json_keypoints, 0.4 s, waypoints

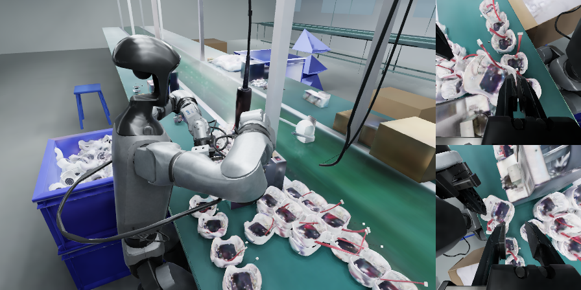R 220 -92 172, 2 46 -89, 91 -37 -17, 32. L 146 -34 122, -11 -67 -73, -92 35 -18, 5. Camera -50 -572 583, 34 80 -50, 92 -39 0
{"right": {"points": [216.9, -147.5, 278.2, 196.1, -82.3, 176.4, 243.2, -101.2, 167.6]}, "left": {"points": [158.8, 46.4, 210.2, 134.4, -29.8, 119.9, 157.3, -38.5, 124.4]}}

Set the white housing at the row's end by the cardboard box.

{"right": {"points": [214.5, -148.0, 274.3, 195.4, -79.6, 174.1, 242.7, -98.8, 165.4]}, "left": {"points": [157.7, 44.9, 211.6, 135.6, -33.0, 122.4, 153.9, -40.1, 126.4]}}
